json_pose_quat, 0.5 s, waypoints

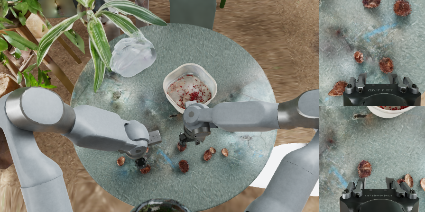R 363 -140 70, 0 -1 -100, 4 -100 1, 45. L 316 65 69, 0 -1 -100, -97 -24 0, 50. Camera 31 -3 1242, 40 -2 -92, -8 -100 -1
{"right": {"position": [0.363, -0.140, 0.070], "rotation": [0.004, 1.000, 0.022, 0.000], "gripper": 0.045}, "left": {"position": [0.316, 0.065, 0.069], "rotation": [0.003, 0.786, -0.618, 0.001], "gripper": 0.050}}

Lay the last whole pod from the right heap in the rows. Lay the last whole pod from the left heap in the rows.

{"right": {"position": [0.327, -0.214, 0.055], "rotation": [-0.002, 0.981, -0.192, -0.002]}, "left": {"position": [0.399, 0.137, 0.053], "rotation": [0.001, 0.719, -0.695, 0.002]}}
